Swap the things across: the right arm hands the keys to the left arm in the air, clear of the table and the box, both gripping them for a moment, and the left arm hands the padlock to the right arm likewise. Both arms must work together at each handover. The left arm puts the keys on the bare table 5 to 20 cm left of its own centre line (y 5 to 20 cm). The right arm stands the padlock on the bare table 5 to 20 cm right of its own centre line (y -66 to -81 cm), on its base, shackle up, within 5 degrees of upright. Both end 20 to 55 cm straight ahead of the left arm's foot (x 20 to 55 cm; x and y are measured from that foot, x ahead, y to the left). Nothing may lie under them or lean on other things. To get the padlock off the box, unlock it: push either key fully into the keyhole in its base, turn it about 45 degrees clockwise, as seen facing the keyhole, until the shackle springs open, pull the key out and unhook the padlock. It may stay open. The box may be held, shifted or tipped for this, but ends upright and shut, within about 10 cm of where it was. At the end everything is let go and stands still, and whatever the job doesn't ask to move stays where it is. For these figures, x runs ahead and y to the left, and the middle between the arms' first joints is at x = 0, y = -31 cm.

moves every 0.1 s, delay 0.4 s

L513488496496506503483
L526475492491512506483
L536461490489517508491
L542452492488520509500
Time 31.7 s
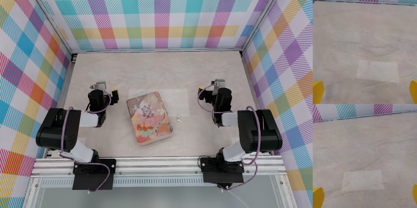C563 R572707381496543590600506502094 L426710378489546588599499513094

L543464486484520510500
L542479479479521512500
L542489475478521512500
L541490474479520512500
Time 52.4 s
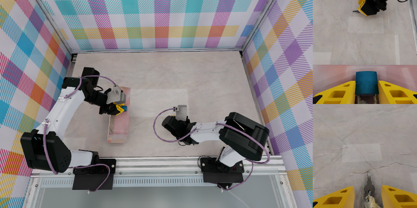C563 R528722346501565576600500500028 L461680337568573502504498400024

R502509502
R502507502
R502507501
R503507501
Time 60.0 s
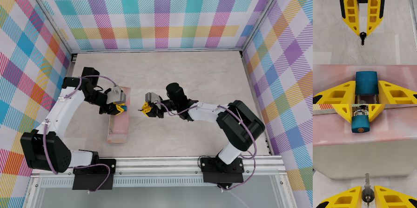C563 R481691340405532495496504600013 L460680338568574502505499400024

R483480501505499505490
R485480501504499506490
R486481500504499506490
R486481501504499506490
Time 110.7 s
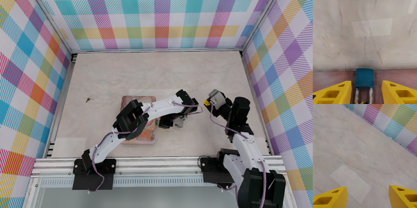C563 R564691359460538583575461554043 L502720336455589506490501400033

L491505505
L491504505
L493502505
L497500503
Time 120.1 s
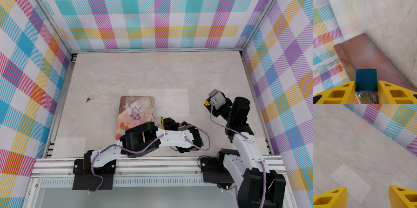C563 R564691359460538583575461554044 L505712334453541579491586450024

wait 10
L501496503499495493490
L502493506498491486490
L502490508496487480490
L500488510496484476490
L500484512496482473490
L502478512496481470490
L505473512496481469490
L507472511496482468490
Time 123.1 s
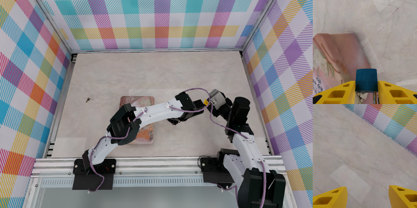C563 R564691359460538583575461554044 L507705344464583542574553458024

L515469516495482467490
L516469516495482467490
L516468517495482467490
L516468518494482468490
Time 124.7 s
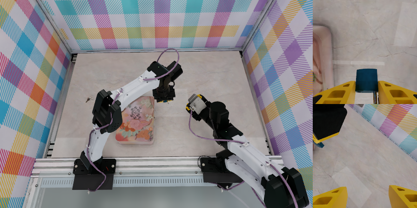C563 R539689353454537581568455559044 L509698357513599505598486511024

R483479511509512506500 L512469515499492479490
R485476515510512507500 L513470513499493480490
R480479513509510507500 L513470513499494480490
R482481510508507507500 L512471513500495481490
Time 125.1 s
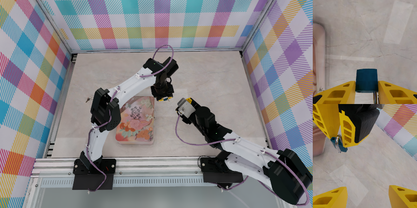C563 R529693350458538582566451557044 L509698360523597501595478520024

R490482514507507507500 L511472513500495482490
R495484516506507507500 L511473512501496483490
R496486516505506507500 L511474511501497484490
R497488515505505506500 L510475511502497485490
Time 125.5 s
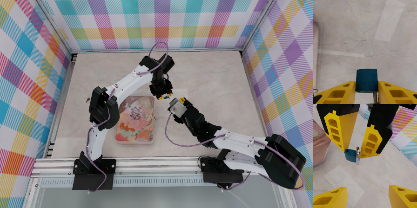C563 R522692351462535585568448552044 L510696362531595498591471529024

R498488515505505506500 L510476511502497486490
R499489516504505506500 L510476511502497486490
R499489516504504506500 L509477511502497486490
R499489513504504506500 L509477511502498487490
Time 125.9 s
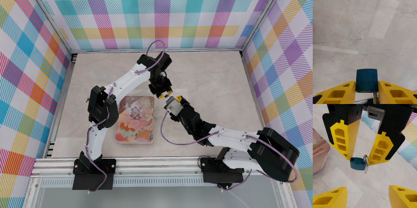C563 R519691354463533587569447550044 L511695363537593496588467534024

R499489510504503505500 L508478510503499488490
R499489507504502505500 L508479509504499489490
R499488506504502505500 L508479509504500489490
R500489506503502505500 L508479509504500489490
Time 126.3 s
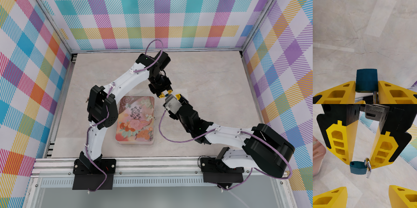C563 R518691357464533588570448548044 L511695364540591494586464537024

R500490506503502504500 L507481508504500491490
R500492505502502504500 L505483506504500493490
R500494503502501503500 L504485502504500495490
R500497502 L502488500503500497490
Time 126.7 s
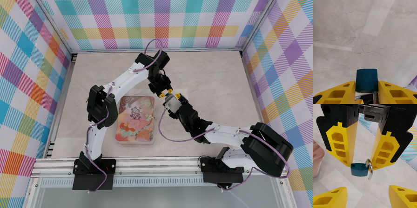C563 R518691357464531588571448547044 L512694365543590494584462538024

L500495500
L499504499
L498509498
L498509498
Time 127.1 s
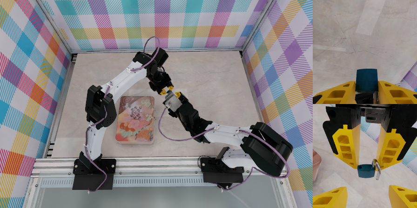C563 R518689359464528589573449545044 L513690367549587498581455537024

L499508499
L499506500
L500505500
L500505500
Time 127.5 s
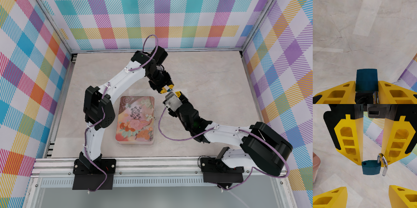C563 R518688359464527589574450545044 L513688367551586499580453536024

L500505500
L500504500
R500505507 L500505500
R499509513 L500504500
R498508514 L500504500
R494502512 L500504500
R491496510502497502500 L500504500
R491495510502497502500 L499504501
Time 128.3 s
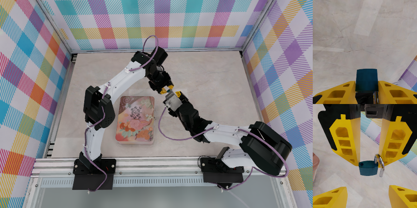C563 R518690360466528590574449544044 L513688366550586498581454537024

R492497508502497501500 L499504501
R492497507502497500500 L499503500
R491497507502497500500
R490496507502497500500
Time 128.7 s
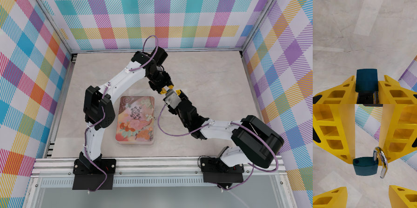C563 R519693364468530590575450543044 L513688366550586498581454537024

R491496506502497500500
R493496503501497499500
R495497501501497499500
R496497500501497499500
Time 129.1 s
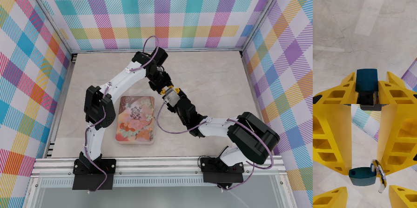C563 R517693367468529590575450543044 L513689366550587498581454537024

R496499499501497498500
R496499499501497498500
R497499499
R497499499
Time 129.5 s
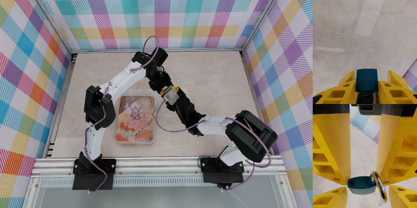C563 R516692368467528590576451543044 L513689367550587498581455537024

R498499500
hold
hold
R500499500500500501460
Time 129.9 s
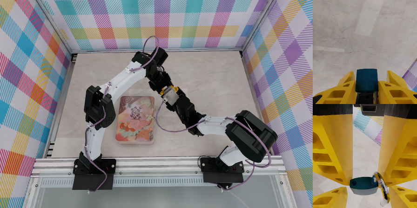C563 R516692368466528590574450544044 L513689366550587498581455537024

R500499500500501501460
R500499500500500500473
R500498500501501500476
R500499500500500500476
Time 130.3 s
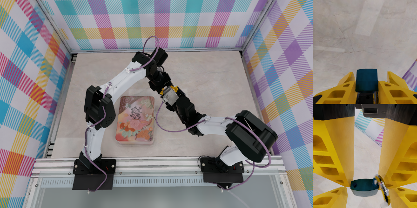C563 R515692368465528589574449545035 L513689366550587498581455537024

R500499500500500500476
hold
hold
hold
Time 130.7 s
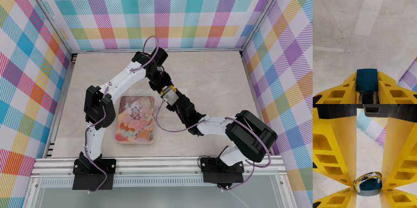C563 R515692368465528589574450545024 L513689367550586498581454537024

hold
L500499500500501500518
L500499500500501500518
L500499500500501500516
L502498500
L503498501
L502498501
R508502494 L496487501501501499519
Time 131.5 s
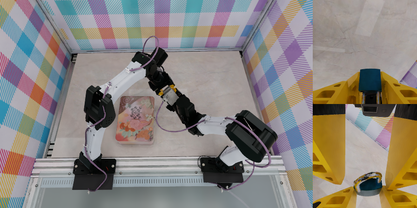C563 R515692368465529589574450545024 L513690367549587498581455538040

R516505489 L490476501501501499519
R530510490 L487470502501500499510
R542515492500501501490 L484468503
R548516497 L483471502
R532510496 L487478499
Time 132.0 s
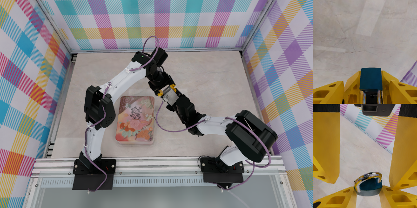C563 R516692368465528589574450545024 L512689366549587498582456537054

R528506497500502505490 L492484498
R530504498499505508490 L496489498
R541508499497509509490 L498489499
R535509498497508509490 L499488501501500497500
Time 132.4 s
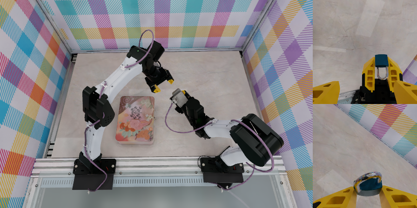C563 R529697367469531590575450543024 L508682367548588499582456537059

R533510497496508510490 L499488502501500496500
R534511497496509511490 L500489501501500496500
R543513498495511512490 L500492500
R532510496496509511490 L501493499
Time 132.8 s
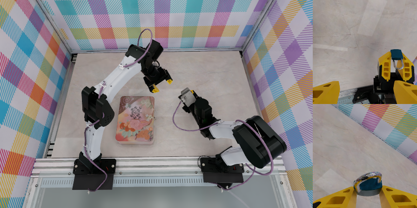C563 R539699369474530592579453538024 L507681366547588497582457537059

R531510496496508511490 L501493499
R532510497496508512490 L500495499
R542513498495511513490 L500498500
R531513495496509511490
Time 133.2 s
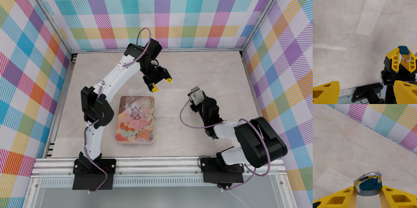C563 R551701371482533593586460531024 L507680367549587497581456538059

R528515494495508511490
R530519494494508511490
R541522496492511512490
R530521495493508510490
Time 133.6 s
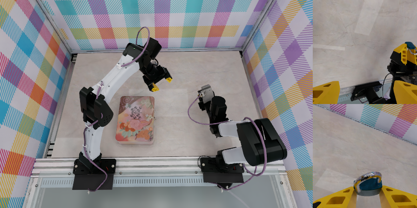C563 R563702373491534594592467521024 L507678367550587498581454537059

R527520497493507511490
R529519499493508512490
R538520501492511513490
R527517500493508511490
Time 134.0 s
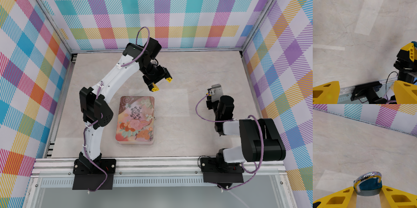C563 R575705374499536593596475511024 L507678367550587498581454537059

R526520499492507511490
R528523498491508512490
R538526499490511514490
R526523497492509512490
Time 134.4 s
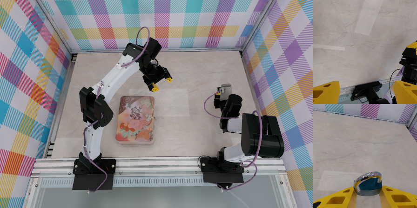C563 R586707376506539592598482501024 L507678367550587498581454537059

R521528496492507512490
R517531495492506511490
R520532496492507511490
R512530495494505509490
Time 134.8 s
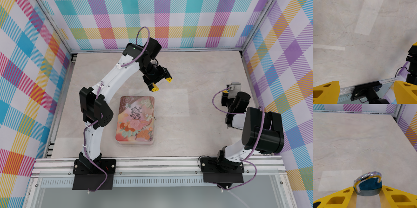C563 R598709378512543589599489492024 L507678367550587498581454537059

R503529495496502507490
R498527494498501506490
R499521495500501504490
R500515496501501503490
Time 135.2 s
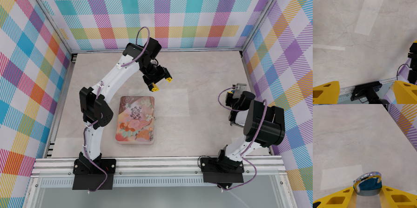C563 R605715378516548586599495485024 L507678367550587498581454537059

R500513495501501503490
R499514494500501504490
R498515493500501504490
R498516493499501504490
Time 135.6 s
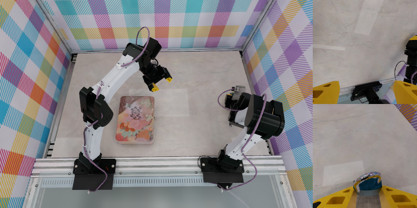C563 R605721379515551584599497485024 L507678367550587498581454537059

R498514492499501504490
R498512492499501504490
R498509492499501504490
R498510491499501504490
